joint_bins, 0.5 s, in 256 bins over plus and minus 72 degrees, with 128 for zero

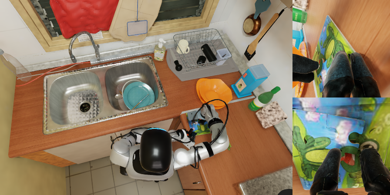R joints -96 -84 114 10 18 -1 66, 269 -289 27, 0 1 -100, 99 16 0, 23. L joints -56 -17 -79 21 17 25 -13, 187 -262 13, 22 -88 -43, -47 29 -84, 0. Camera -118 26 1010, 47 2 -88, 7 -100 2

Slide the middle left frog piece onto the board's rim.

128 128 128 128 128 128 128 71 128 128 128 128 128 128 128 0
